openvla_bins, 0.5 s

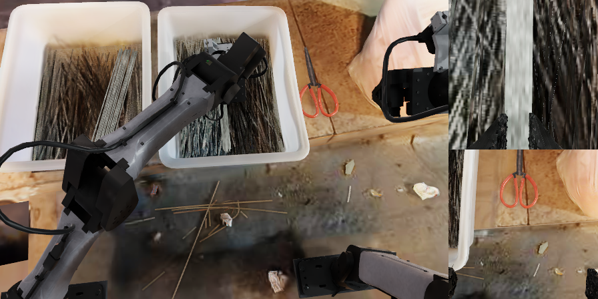R 298 -93 522, -11 -13 99, 99 -8 10, 94. L -7 -145 764, -2 -16 99, 100 -9 0, 18. Camera 743, 6 -34 -94

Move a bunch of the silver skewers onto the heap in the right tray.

128 128 128 128 128 128 255 128 128 128 128 128 128 83
